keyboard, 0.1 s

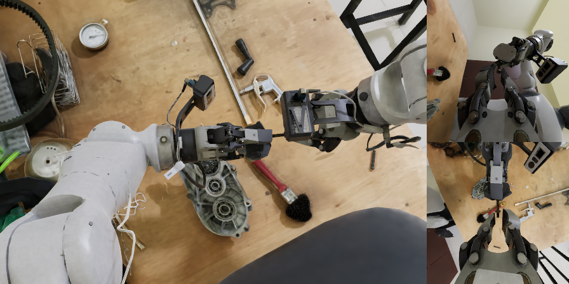R 132 794 228, -65 76 -8, -10 1 99, 15. L 85 794 220, 99 -1 10, -2 -100 9, 8. Camera 1017, 0 97 26, 100 0 0

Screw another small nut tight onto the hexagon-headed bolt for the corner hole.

R> r1 i1 l4 x1 L> x8
